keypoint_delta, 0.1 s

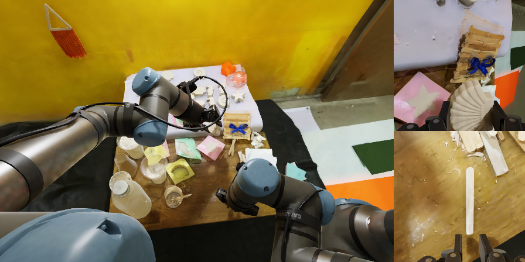R 121 698 126, 0 100 0, 89 0 -46, 22. L 61 597 381, 64 77 7, 76 -64 8, 48. Camera 732, 0 85 52, 100 0 0

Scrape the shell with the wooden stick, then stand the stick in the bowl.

R501506500496499502504499498 L500500500470525496530475503
